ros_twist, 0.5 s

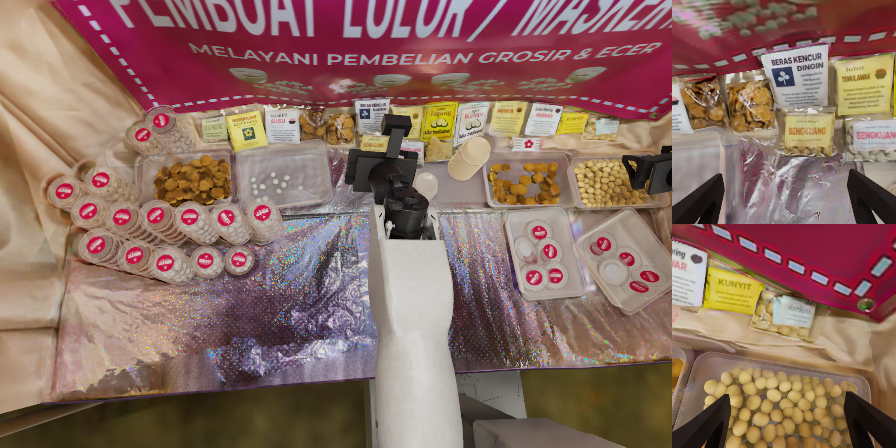R 587 -254 138, 73 -4 -68, 13 -97 19, 71. L 589 292 149, 78 6 -62, -2 -99 -13, 77. Base. Camera 271 394 775, 28 -4 -96, -3 -100 3

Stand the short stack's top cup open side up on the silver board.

right_twist: {linear: {x: 0.004, y: 0.215, z: 0.040}, angular: {x: -0.30, y: 0.21, z: 0.64}}
right_gripper: {position: 0.070}
left_twist: {linear: {x: -0.045, y: -0.019, z: 0.018}, angular: {x: -0.41, y: -0.06, z: -0.23}}
left_gripper: {position: 0.078}
cmd_vel: {linear: {x: 0.001, y: 0.000}, angular: {z: 0.005}}
